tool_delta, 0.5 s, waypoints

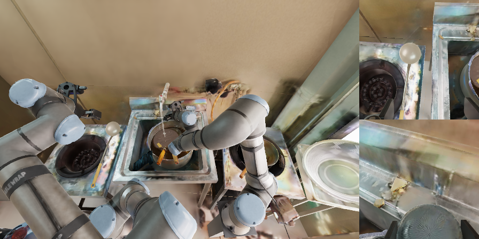R -69 823 762, -40 62 68, 86 0 51, 80. L -416 524 459, -6 88 47, 100 2 8, 88. Camera 951, 0 76 65, 100 1 0

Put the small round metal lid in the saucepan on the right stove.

R451661419474489530460
